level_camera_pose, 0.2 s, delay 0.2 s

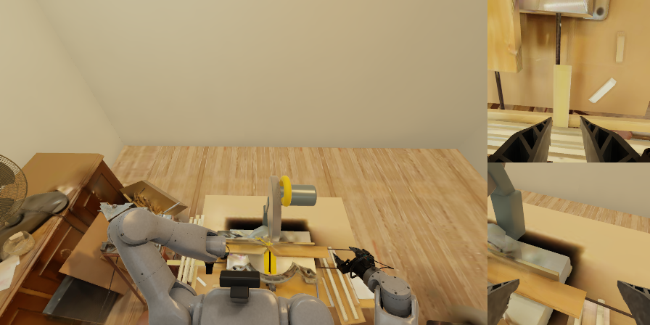R 403 940 316, -23 60 77, 95 -2 30, 78. L -192 1068 321, -21 97 10, 2 11 -99, 22. Camera 1239, -1 75 66, 100 2 0
R601735329477560577595498530078 L452767330479597510502511401022

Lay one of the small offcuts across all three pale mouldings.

L442794321468593519456504410021
